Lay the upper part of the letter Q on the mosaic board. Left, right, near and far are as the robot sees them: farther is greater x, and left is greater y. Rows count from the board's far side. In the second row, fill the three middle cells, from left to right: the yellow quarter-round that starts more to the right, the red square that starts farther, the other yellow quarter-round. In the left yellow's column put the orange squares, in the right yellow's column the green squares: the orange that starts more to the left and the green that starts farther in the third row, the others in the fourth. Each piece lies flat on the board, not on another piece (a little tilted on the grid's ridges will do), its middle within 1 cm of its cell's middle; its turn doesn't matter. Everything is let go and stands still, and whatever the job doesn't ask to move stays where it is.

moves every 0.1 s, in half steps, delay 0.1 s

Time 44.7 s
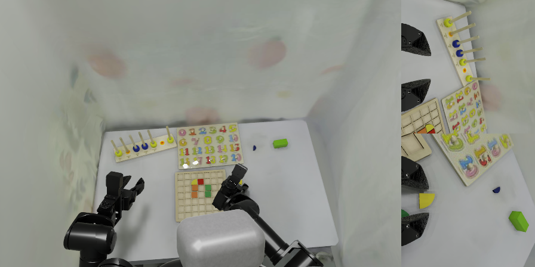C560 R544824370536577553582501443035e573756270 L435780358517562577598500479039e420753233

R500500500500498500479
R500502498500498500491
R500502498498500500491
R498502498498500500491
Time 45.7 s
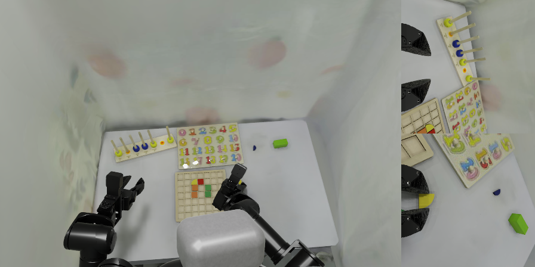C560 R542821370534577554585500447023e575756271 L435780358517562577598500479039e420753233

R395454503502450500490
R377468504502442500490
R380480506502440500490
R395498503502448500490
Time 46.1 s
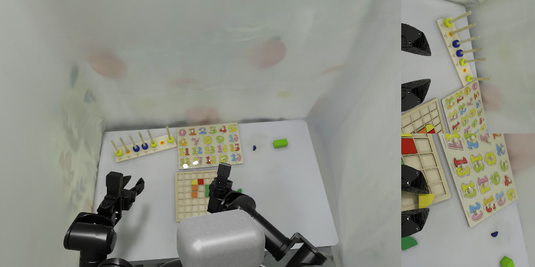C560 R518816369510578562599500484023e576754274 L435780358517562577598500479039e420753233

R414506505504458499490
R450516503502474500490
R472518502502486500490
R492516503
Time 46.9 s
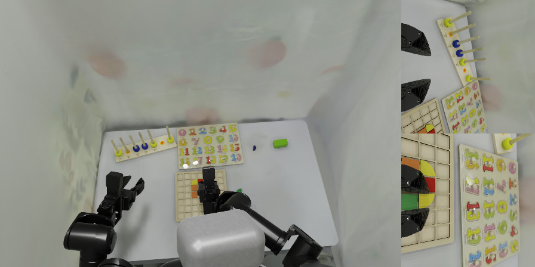C560 R506821369497577564600500505023e575752279 L435780358517562577598500479039e420753233

R498496502
R498496502
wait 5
R500500500500500500518
R500498500500500500518
R504476499500500500515
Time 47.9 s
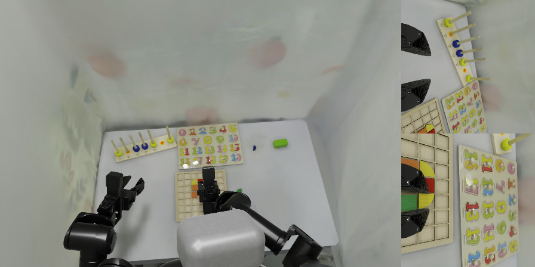C560 R506821370496577564600500505034e576752278 L435780358517562577598500479039e420753233

R510454499502500500506
R546424493508498501500
R579406484512496502500
R609414474514496500500
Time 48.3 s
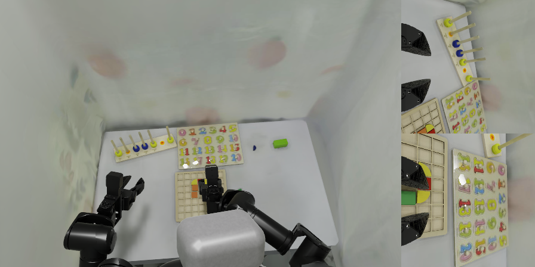C560 R514807368495573568600500507040e587749275 L435780358517562577598500479039e420753233

R616426465516494502500
R624440461512494500500
R628444461510496501500
R612452467508498501500e595440429
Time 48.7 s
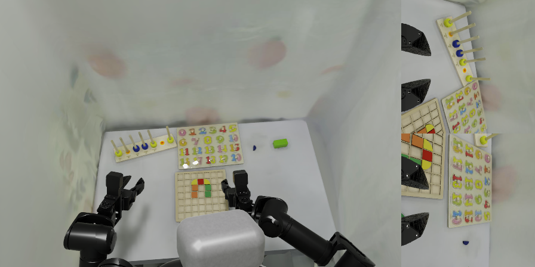C560 R537793361491566574599501511040e610741264 L435780358517562577598500479039e420753233

R597466470e574442437
R564478478
R545486487
R519494493
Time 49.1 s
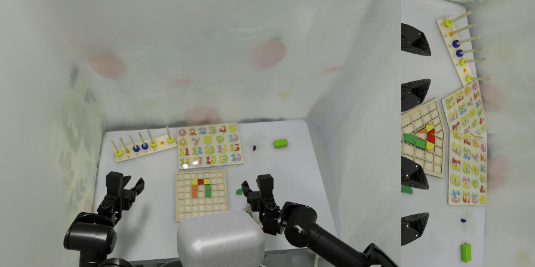C560 R551788357491565575599500512040e622732256 L435780358517562577598500479039e420753233

R510500497
hold
hold
hold
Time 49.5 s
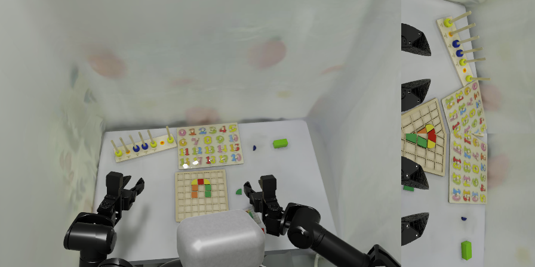C560 R552788356491565575599500512040e624730255 L435780358517562577598500479039e420753233

hold
hold
hold
hold
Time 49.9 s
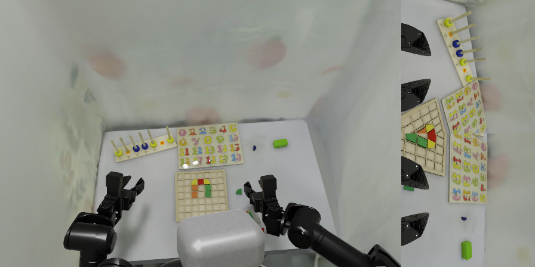C560 R552788356491565575599500512040e624730255 L435780358517562577598500479039e420753233

hold
hold
hold
hold
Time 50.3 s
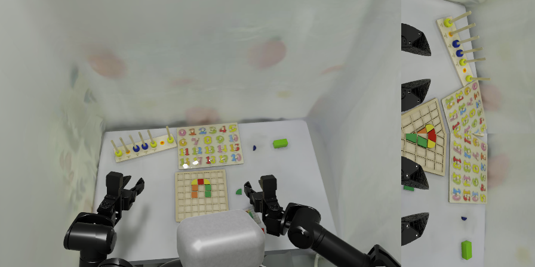C560 R552788356491565575599500512040e624730255 L435780358517562577598500479039e420753233

hold
hold
hold
hold
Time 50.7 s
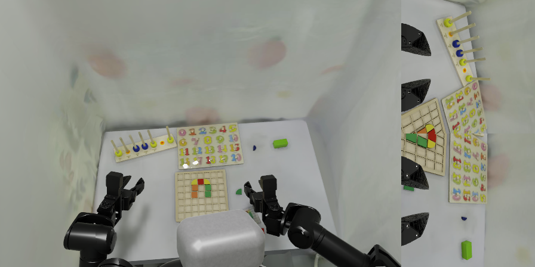C560 R552788356491565575599500512040e624730255 L435780358517562577598500479039e420753233

done
